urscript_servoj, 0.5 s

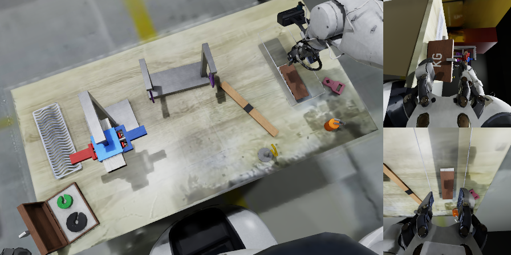R joints 27 -40 -58 -62 32 2 53, 486 -490 113, 12 -3 -99, -4 -100 3, 59. L joints 115 -57 -116 -74 -39 -29 -65, 298 453 105, 84 -53 -14, 8 -13 99, 58. Camera 219 -15 908, 24 -11 -96, -40 -91 0
servoj([0.4711, -0.6988, -1.0117, -1.0901, 0.5648, 0.0343, 0.9244]) # right
rq_move(129) # right
servoj([2.0001, -0.9988, -2.0302, -1.2952, -0.6886, -0.5014, -1.1343]) # left
rq_move(133) # left

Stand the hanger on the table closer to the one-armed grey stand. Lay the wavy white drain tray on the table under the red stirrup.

servoj([0.6823, -0.5429, -1.0146, -1.4710, 0.4466, 0.2514, 1.0022]) # right
rq_move(141) # right
servoj([2.0536, -0.8653, -2.0436, -1.5035, -0.3944, -0.4134, -0.9756]) # left
rq_move(110) # left
